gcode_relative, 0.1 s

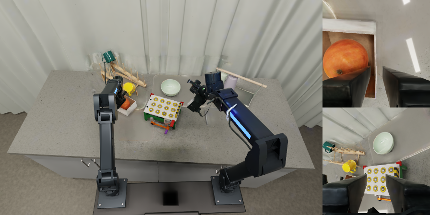R 406 -138 366, 70 27 -67, -26 -77 -58, 30. L 515 301 68, 9 14 -99, -84 54 0, 18. Camera -164 44 1059, 56 -2 -83, -3 -100 0

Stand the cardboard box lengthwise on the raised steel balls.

T1 G91 G1 X-0.2 Y0.3 Z-0.1 A0.0 B0.0 C0.0 S30.2
T2 G91 G1 X0.2 Y0.4 Z-2.9 A0.0 B0.0 C0.0 S17.3
